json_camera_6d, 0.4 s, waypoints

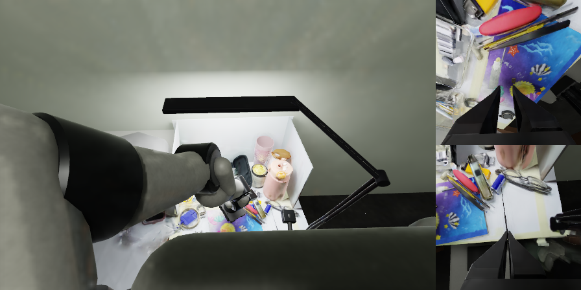R 236 345 734, 1 19 98, 100 4 -1, 2. L 48 287 794, -2 67 74, 50 65 -58, 23. Base. Camera 817, 0 -69 -73
{"right": {"position": [0.236, 0.345, 0.734], "rotation": [0.038, -0.981, 0.191, 0.999, 0.036, -0.014], "gripper": 0.002}, "left": {"position": [0.048, 0.287, 0.794], "rotation": [0.865, -0.360, 0.349, 0.501, 0.647, -0.575], "gripper": 0.023}, "base": [0.000, 0.000, 0.000]}

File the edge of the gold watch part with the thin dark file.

{"right": {"position": [0.244, 0.366, 0.741], "rotation": [0.066, -0.975, 0.211, 0.997, 0.055, -0.058], "gripper": 0.000}, "left": {"position": [0.048, 0.289, 0.794], "rotation": [0.865, -0.360, 0.350, 0.501, 0.644, -0.577], "gripper": 0.024}, "base": [0.000, 0.000, 0.000]}
